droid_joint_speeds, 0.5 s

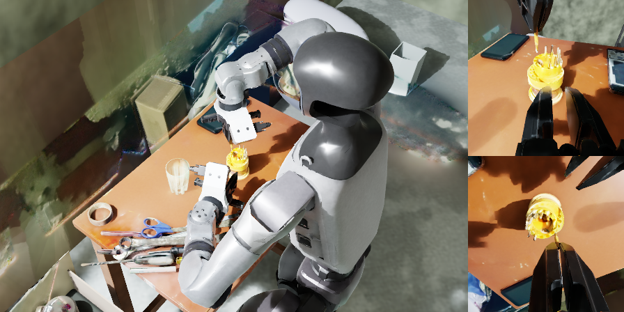R joints -92 -50 85 -10 4 10 74, 260 -70 115, 0 0 -100, 53 85 -1, 2. L joints -26 49 -59 -2 -38 -16 -22, 223 -22 69, 26 -94 -21, -96 -27 1, 12. Camera -278 606 1049, 41 -52 -75, -79 -61 -1

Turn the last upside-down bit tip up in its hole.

[0.04, -0.09, -0.05, -0.01, 0.05, -0.09, -0.07, 1.00, 0.00, 0.00, 0.02, 0.05, 0.00, -0.10, -0.08, 0.86]
